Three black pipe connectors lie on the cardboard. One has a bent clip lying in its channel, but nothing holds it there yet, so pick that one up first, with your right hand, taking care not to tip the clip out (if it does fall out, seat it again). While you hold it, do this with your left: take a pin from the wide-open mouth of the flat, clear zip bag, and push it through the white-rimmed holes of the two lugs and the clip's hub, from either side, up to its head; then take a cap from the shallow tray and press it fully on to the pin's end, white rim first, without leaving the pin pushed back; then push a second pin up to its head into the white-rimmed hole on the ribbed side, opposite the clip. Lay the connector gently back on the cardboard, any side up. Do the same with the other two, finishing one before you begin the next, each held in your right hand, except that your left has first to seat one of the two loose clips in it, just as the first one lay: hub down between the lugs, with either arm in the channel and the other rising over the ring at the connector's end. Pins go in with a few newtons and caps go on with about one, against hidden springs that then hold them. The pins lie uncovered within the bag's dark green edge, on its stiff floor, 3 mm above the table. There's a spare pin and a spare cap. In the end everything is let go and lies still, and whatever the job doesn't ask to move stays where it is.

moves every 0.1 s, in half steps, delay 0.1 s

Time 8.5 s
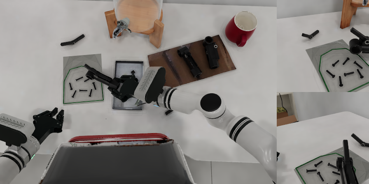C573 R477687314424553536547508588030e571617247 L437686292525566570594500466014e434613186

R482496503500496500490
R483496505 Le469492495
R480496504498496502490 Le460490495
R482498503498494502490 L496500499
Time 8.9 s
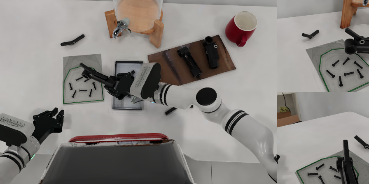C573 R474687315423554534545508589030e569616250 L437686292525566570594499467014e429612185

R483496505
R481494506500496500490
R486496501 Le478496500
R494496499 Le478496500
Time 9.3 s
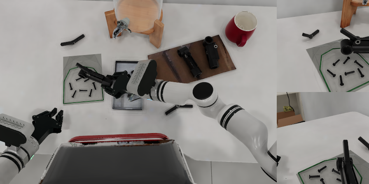C573 R471687316422554531542508590030e566616252 L437686292525566570594500466014e426611185

R498500498
R498500498
hold
R496496499
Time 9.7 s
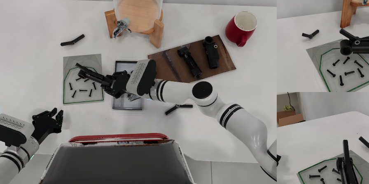C573 R471687316422554531542508590030e565616253 L437686292525567570594500466014e424610185

R496496499
R496496499
hold
hold
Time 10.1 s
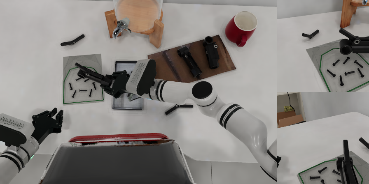C573 R471687316422554531542509590030e565616253 L437686292525567570594500466014e424610185

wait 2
L504506513
L511514526
L520522543
L525524548500502498500e492528546
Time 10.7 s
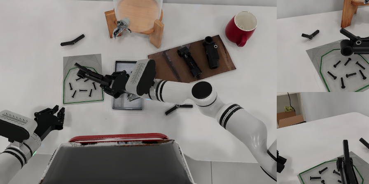C573 R471687316422554531542509590030e565616253 L438688295525567570594501466014e424612188

L521514535e482516534
L514512530
L509518529
L514514530
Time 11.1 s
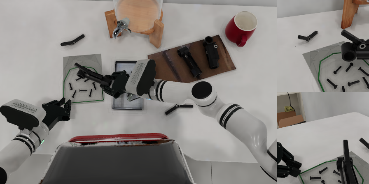C573 R471687316422554531542509590030e565616253 L441692301526567570594500465014e423616194

L512510520e484506521
L509510515e477502518
L502512512
L502512512
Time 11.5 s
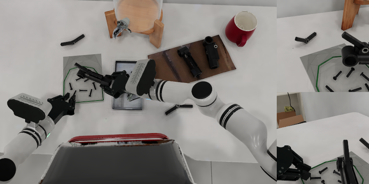C573 R471687316422554531542509590030e565616253 L443694306526566570594499465014e421618199

L504510509
L503510506
L501512504e480498512
L502512502e476498512
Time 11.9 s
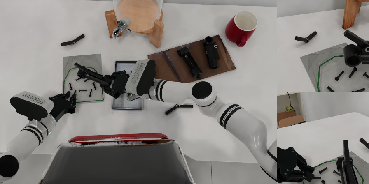C573 R471687316422554531542509590030e565616253 L444696308526566570594500465014e420618201

L496510501
L498506500
hold
L500502500498500500486
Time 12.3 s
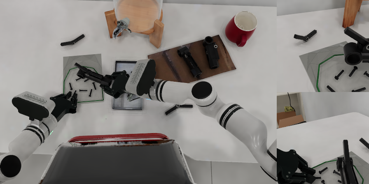C573 R471687316422554531542509590030e565616253 L444698308526566570594500465014e418618202

L500502498498500500486
L502500500500500500494
L502500500500500500494
L502500500500500500494
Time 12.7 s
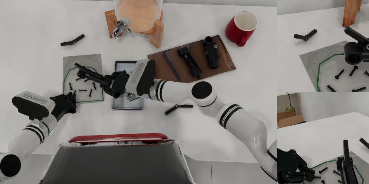C573 R471687316422554531542509590030e565616253 L444698308526567570594500465007e418618202

hold
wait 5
L500486502
L501470506
L509444525499504496494
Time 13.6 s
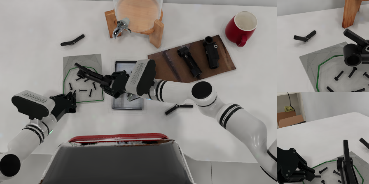C573 R471687316422554531542509590030e565616253 L444696309526567570594500465007e418618203

L516426542497510492494e469502532
L516428546499512494494e458500540
L511446537502512500494
L505474517
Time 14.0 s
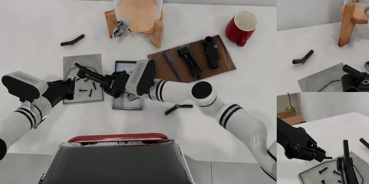C573 R471687316422554531542509590030e565616253 L447683316532567567592496460007e415619207

L503492506
hold
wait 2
L508502497
L513500494498498500494
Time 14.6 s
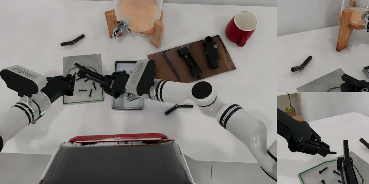C573 R471687316422554531542509590030e565616253 L447680317534566567591496458007e414619209

L526498489500496498494
L532498488
L523500492e501498494
L518498497500498500494e493498497
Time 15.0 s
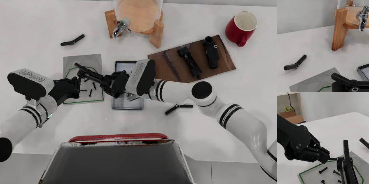C573 R471687316422554531542509590030e565616253 L452681315533566567592495460007e419620206

L514498498503498504494
L514498498
L512500500e496498501
L509498504e485498509
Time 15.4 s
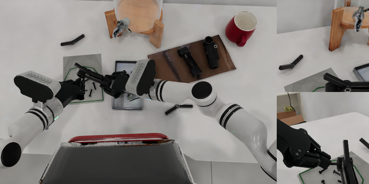C573 R471687316422554531542509590030e565616253 L455681314532566568592495461007e420620206

L505498507
L503500508
L503500508
L503500508e484498513
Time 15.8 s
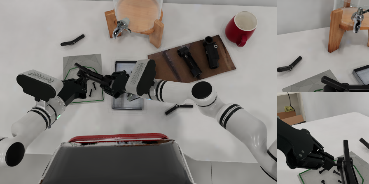C573 R471687316422554531542509590030e565616253 L456680315532566568592496461007e418620207

L503500508e480496514
L501500506
L501500506
L501500504
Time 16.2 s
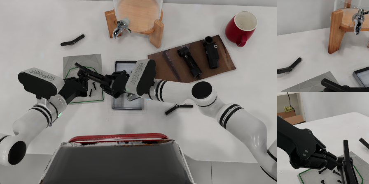C573 R471687316422554531542509590030e565616253 L457681317532566568592496461007e416619209

hold
Le489498506
Le489498506
hold
